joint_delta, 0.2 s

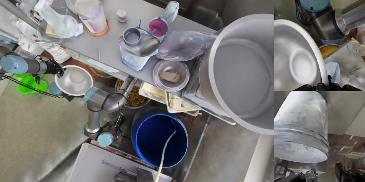R joints 109 -43 77 -184 -85 -10, 814 141 191, 79 36 -50, -47 88 -10, 40. L joints 16 -136 102 -54 -77 -59, 219 249 422, 21 11 -97, 24 96 16, 5. Camera 413 -270 1187, 6 6 -100, 70 -72 0

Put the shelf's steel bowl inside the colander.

R495484527491511494499 L500500500500500500495
